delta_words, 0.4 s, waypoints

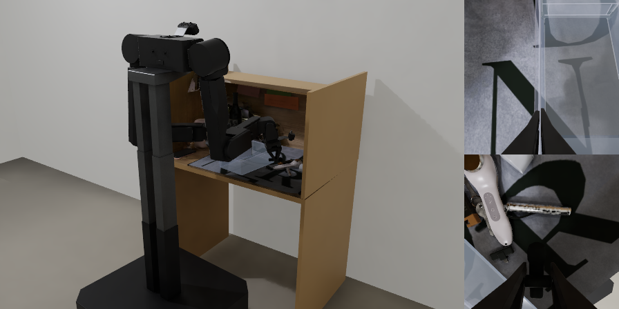R 199 714 1902, 22 97 6, 8 4 -100, 27. L -36 722 2014, 43 79 45, 71 1 -70, 1. Base. Camera 795, 0 34 94, 100 0 0

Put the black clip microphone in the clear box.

R left 47 up 37 away 63 tipaway 5 ccw 20 tipright 7 close 27 L close 1 B500500500
